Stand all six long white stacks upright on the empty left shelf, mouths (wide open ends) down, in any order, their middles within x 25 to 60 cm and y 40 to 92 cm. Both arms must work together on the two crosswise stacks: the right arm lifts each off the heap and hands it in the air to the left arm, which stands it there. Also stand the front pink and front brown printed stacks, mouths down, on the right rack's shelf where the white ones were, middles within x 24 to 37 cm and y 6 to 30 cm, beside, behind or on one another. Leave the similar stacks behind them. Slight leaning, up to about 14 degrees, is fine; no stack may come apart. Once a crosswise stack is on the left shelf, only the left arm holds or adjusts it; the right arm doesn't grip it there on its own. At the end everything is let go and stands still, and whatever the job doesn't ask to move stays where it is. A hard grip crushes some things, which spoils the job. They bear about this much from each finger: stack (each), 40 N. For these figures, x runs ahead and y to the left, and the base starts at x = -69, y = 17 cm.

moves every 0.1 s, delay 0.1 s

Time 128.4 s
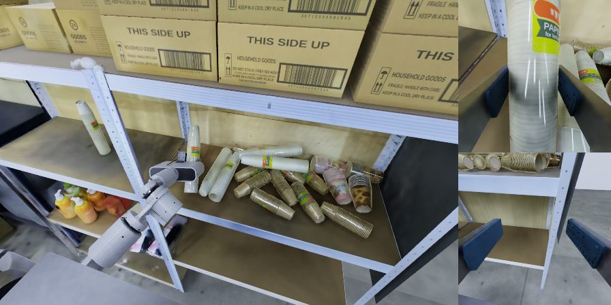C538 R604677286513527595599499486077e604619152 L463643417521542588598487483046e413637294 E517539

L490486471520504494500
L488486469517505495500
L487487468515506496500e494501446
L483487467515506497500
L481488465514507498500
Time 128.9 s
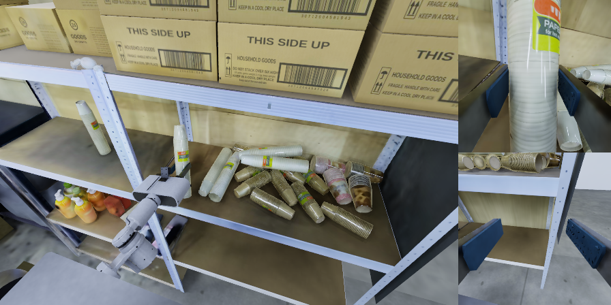C538 R604677286513527595599499486077e604619152 L456633400533504594594485468045e407641261 E517539

L476490463513507499500e520490455
L472490461513507499500
L466491460513507499500
L460491460513507500500
L451492467512506502500e463495488
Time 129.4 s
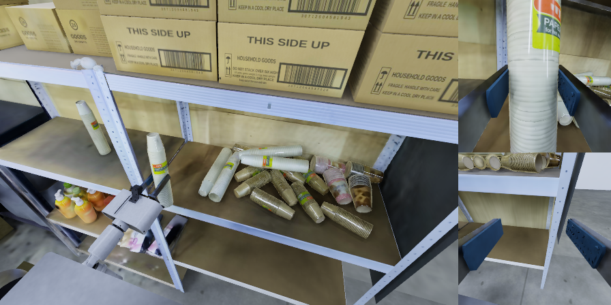C538 R604677286513527595599499486077e604619152 L441628382544483588589491455045e410637244 E517539

L445493474511506502500e455496497
L440494489510504502500
L436495502509502502500
L438495517507500501500
L441496527505499501500
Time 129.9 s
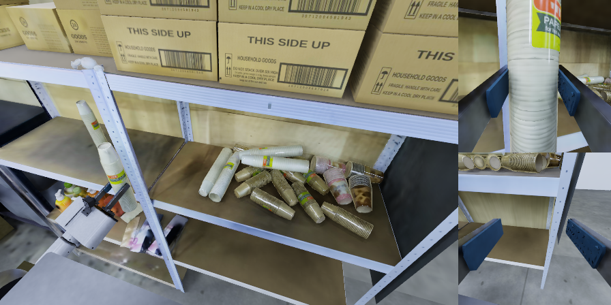C538 R604677286513527595599499486077e604619152 L410627375550469581585503448045e390636247 E517539

L451497540504498499500
L460498550503496498500
L478499558503496497500e489497558
L491500562502496497500e498495560
L502504554500496497500
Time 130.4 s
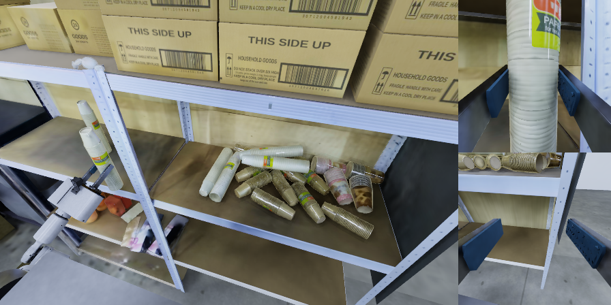C538 R604677286513527595599499486077e604619152 L391628400545464582588503453045e380635273 E517539

L508507545500495497500
L507510529500496498500
L505511516500497499500
L502507506
L501500502
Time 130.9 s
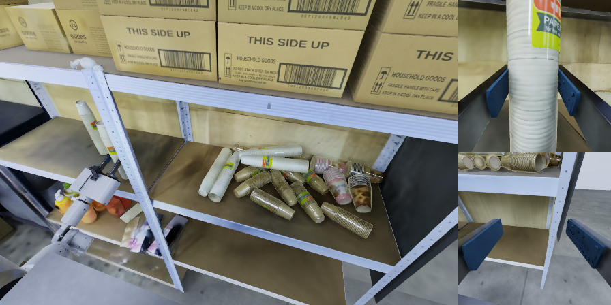C538 R604677286513527595599499486077e604619152 L393633417538463585591501459045e385634291 E517539

hold
hold
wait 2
L500504500
L500509500
L500509500
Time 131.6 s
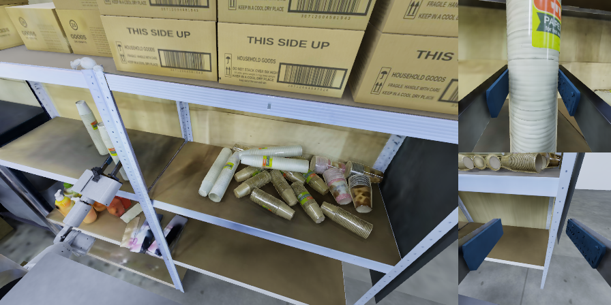C538 R604677286513527595599499486077e604619152 L393634417538463585591500459045e386634292 E517539

L500506500
L500502500
hold
hold
hold
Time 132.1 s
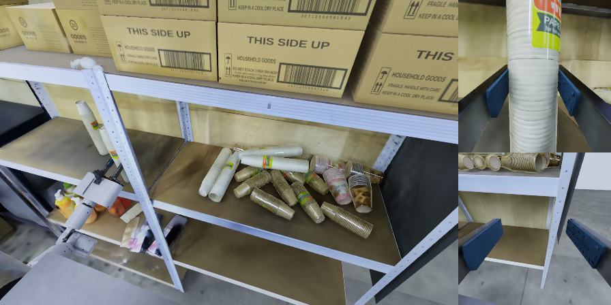C538 R604677286513527595599499486077e604619152 L394637417538463585591500459045e386633294 E517539

L500500500500500500532
L500500500500500500532
L500500500500500500522
L500500500500500500509
hold
